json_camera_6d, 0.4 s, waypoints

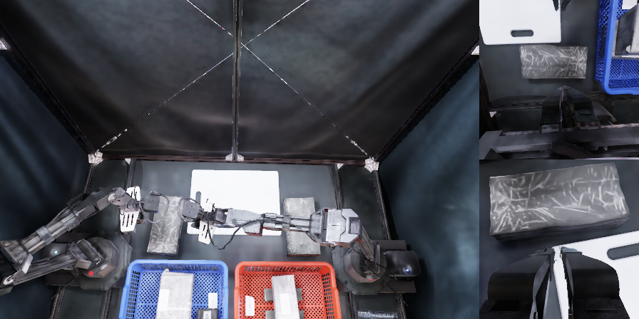R -163 226 1157, -63 24 74, 20 -87 45, 0. L -335 209 1132, 25 50 83, 3 85 -52, 0. Camera 1255, 3 -46 -89
{"right": {"position": [-0.163, 0.226, 1.157], "rotation": [-0.746, -0.437, -0.502, 0.202, -0.867, 0.455], "gripper": 0.000}, "left": {"position": [-0.335, 0.209, 1.132], "rotation": [0.968, -0.154, -0.198, 0.030, 0.854, -0.519], "gripper": 0.000}}

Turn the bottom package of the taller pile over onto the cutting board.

{"right": {"position": [-0.180, 0.163, 1.216], "rotation": [-0.694, -0.490, -0.528, 0.261, -0.854, 0.449], "gripper": 0.000}, "left": {"position": [-0.352, 0.158, 1.205], "rotation": [0.909, -0.288, -0.302, 0.104, 0.858, -0.503], "gripper": 0.001}}
